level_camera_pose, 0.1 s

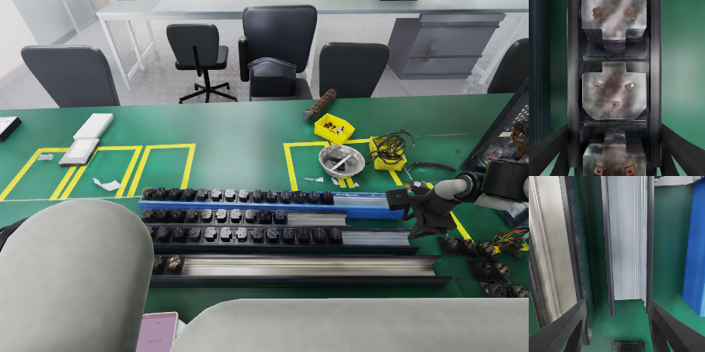R 358 545 357, -19 98 4, 5 -3 100, 49. L -420 622 287, 43 90 -1, 0 -1 -100, 62. Base. Camera 670, 0 72 70, 100 0 0
R589636339481598504505497600049 L395655322543590499500499400062 B500500500

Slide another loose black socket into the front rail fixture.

R595636339482598503506498600050 L395655322543590500500500400021
